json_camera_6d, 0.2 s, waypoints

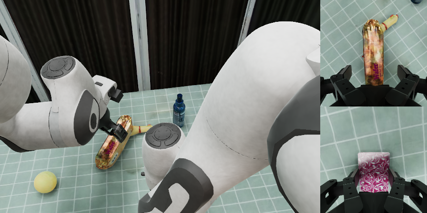R 13 273 749, 2 67 74, -7 74 -67, 52. L -154 81 802, 14 49 86, 88 35 -33, 85. Camera 755, -2 -67 -74
{"right": {"position": [0.013, 0.273, 0.749], "rotation": [0.997, 0.035, -0.064, -0.069, 0.742, -0.667], "gripper": 0.052}, "left": {"position": [-0.154, 0.081, 0.802], "rotation": [0.462, -0.802, 0.378, 0.877, 0.347, -0.333], "gripper": 0.085}}

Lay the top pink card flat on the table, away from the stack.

{"right": {"position": [0.013, 0.273, 0.749], "rotation": [0.997, 0.036, -0.064, -0.069, 0.742, -0.667], "gripper": 0.044}, "left": {"position": [-0.150, 0.094, 0.831], "rotation": [0.461, -0.804, 0.376, 0.877, 0.347, -0.331], "gripper": 0.085}}
